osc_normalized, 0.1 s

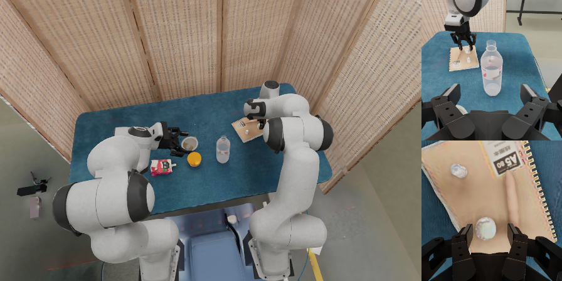R 645 -316 38, 1 0 -100, 100 2 1, 50. L 426 90 243, 14 -85 -50, -99 -17 0, 85. Camera -147 10 1235, 50 -2 -86, -6 -100 -1

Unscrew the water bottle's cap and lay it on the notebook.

[0.001, -0.001, 0.040, 0.000, -0.004, 0.000, -0.18, 0.002, 0.000, 0.000, 0.000, 0.000, 0.000, -0.99]
